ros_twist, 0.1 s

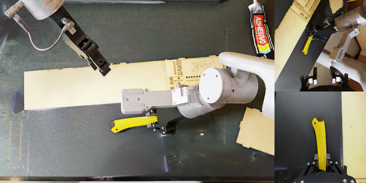R 305 -22 16, -5 48 -88, 99 12 0, 17. L 366 82 216, -44 -47 -77, -54 -54 64, 29. Camera 140 9 871, 26 0 -97, 0 -100 0

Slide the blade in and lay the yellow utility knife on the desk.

right_twist: {linear: {x: -0.004, y: 0.004, z: 0.001}, angular: {x: 0.00, y: 0.00, z: 0.00}}
right_gripper: {position: 0.038}
left_twist: {linear: {x: 0.000, y: 0.000, z: 0.000}, angular: {x: 0.00, y: 0.00, z: 0.00}}
left_gripper: {position: 0.030}
